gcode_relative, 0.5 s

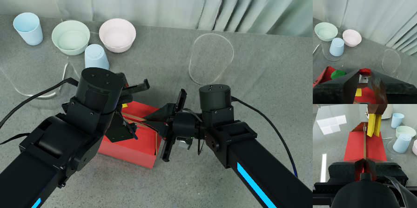R 409 -29 202, 26 82 -51, 95 -31 -1, 5. L 460 43 316, 78 -16 -60, 9 -93 37, 19. Camera 168 6 853, 40 -9 -91, -2 -100 8

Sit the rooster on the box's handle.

T1 G91 G1 X-0.5 Y0.3 Z0.4 A0.1 B0.0 C0.3 S0.0
T2 G91 G1 X-38.0 Y-23.7 Z-16.3 A18.7 B-5.6 C-18.4 S7.1
